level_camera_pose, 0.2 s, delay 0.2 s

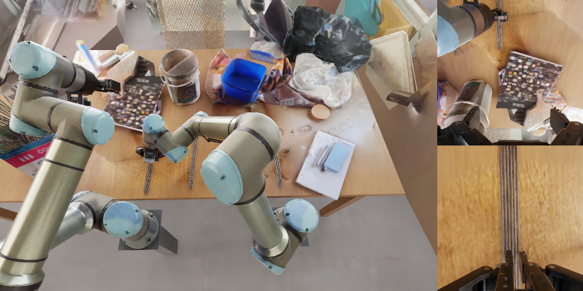R -321 1011 483, -29 96 0, -96 -29 1, 11. L -383 615 545, 2 87 50, -100 3 -1, 88. Camera 1038, 0 88 48, 100 0 0
R420753371471596500404471501011 L404654386502587550400503499088

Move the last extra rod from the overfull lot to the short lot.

R420754371471596500404471500011
